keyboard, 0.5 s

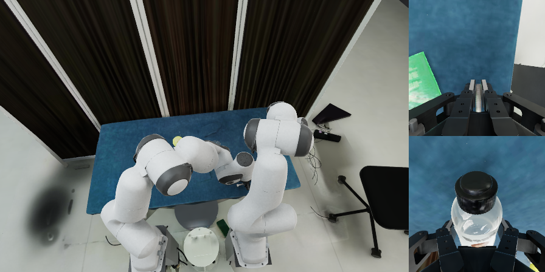R 315 1175 739, -48 83 29, -53 0 -85, 54. L 205 1188 459, 15 99 7, 25 3 -97, 8. Camera 1235, -1 84 54, 100 2 0

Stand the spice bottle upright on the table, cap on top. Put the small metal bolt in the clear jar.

R> r49 k4 q17 l11 x40 L> a32 r9 w16 i2 e20 j3 x7
